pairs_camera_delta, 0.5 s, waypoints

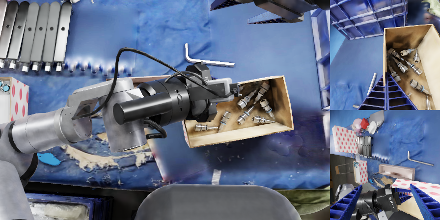R 124 -174 596, -61 -2 79, 79 7 61, 99. L 144 -52 739, 82 -20 54, 18 98 9, 3. Camera 865, -4 -19 -98

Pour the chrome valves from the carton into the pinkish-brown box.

R: position x=+0 y=+0 z=+0 rotation rx=+0.1 ry=+0.0 rz=+0.0 grip=+1 | L: position x=-57 y=-37 z=-37 rotation rx=+21.7 ry=-3.3 rz=+2.2 grip=-3
